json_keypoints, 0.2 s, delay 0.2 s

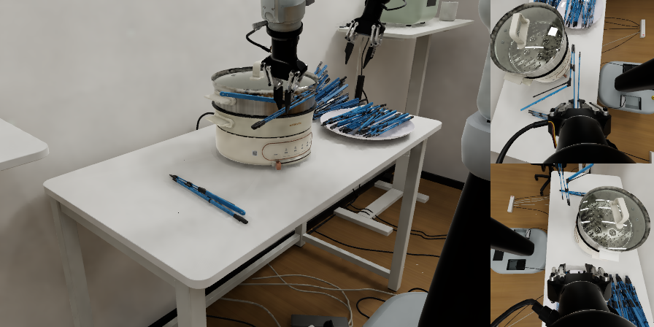R 457 -182 250, 8 32 -94, 100 -3 8, 55. L 408 213 213, 15 -26 -95, -98 -17 -11, 15. Camera -132 948 483, 61 -69 -40, -75 -66 0
{"right": {"points": [446.8, -220.7, 363.4, 419.1, -181.5, 247.1, 494.2, -183.5, 253.0]}, "left": {"points": [389.9, 243.6, 327.1, 391.3, 209.8, 210.6, 425.6, 215.6, 214.6]}}

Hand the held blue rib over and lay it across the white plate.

{"right": {"points": [417.1, -138.1, 424.5, 395.7, -101.0, 306.2, 470.8, -101.5, 316.7]}, "left": {"points": [395.3, 162.8, 384.8, 405.5, 126.9, 270.3, 425.2, 127.7, 273.5]}}
